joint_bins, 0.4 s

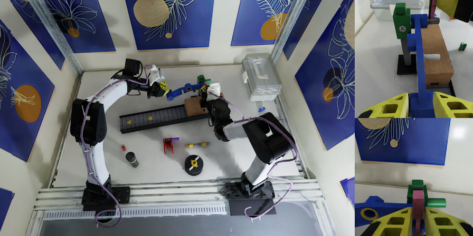R joints 27 94 33 62 16 0, 423 -149 204, 98 18 -1, 18 -98 1, 9. L joints -16 116 92 -25 53 44, 441 33 189, 15 -88 -45, -99 -17 -1, 21. Camera -196 -23 941, 53 1 -85, -3 -100 -3

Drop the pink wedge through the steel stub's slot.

128 136 126 137 130 129 0 128 128 128 128 128 128 57
